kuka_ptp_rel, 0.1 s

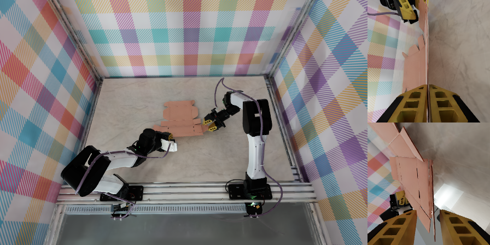R joints 8 131 92 -74 -58 12, 335 -117 65, -32 81 -48, -46 -58 -67, 28. L joints -37 80 19 32 8 65, 269 74 82, 60 -63 -49, -65 -3 -76, 1. Camera -162 0 963, 50 0 -86, -1 -100 -1

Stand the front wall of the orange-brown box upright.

R: PTP_REL {A1 -0.43, A2 0.12, A3 0.56, A4 -1.12, A5 0.32, A6 -0.66}
R: GRIP(32.8)
L: GRIP(0.0)
